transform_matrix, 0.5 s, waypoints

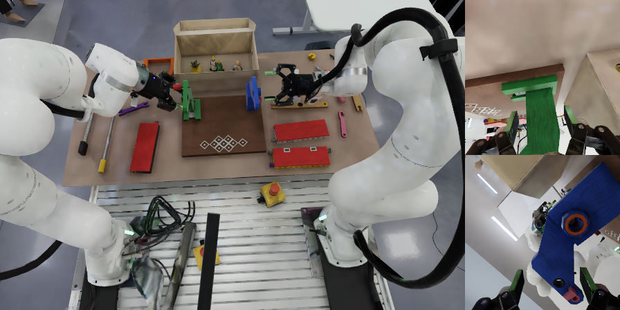R 439 -171 160, 2 100 1, -62 2 -78, 83. L 465 135 80, 3 -68 -73, 100 -2 7, 68. Camera -193 -21 939, 43 -2 -90, -7 -100 -1
right matrix: 0.781 -0.624 0.022 0.439 -0.013 0.019 1.000 -0.171 -0.624 -0.781 0.007 0.160; gripper: 0.083
left matrix: 0.062 0.998 0.033 0.465 0.734 -0.023 -0.679 0.135 -0.677 0.066 -0.733 0.080; gripper: 0.068

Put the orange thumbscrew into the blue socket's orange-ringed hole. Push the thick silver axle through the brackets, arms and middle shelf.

right matrix: 0.596 -0.760 0.262 0.465 -0.285 0.104 0.953 -0.244 -0.751 -0.642 -0.155 0.158; gripper: 0.078
left matrix: 0.358 0.930 -0.077 0.483 0.750 -0.336 -0.570 0.216 -0.556 0.146 -0.818 0.080; gripper: 0.061
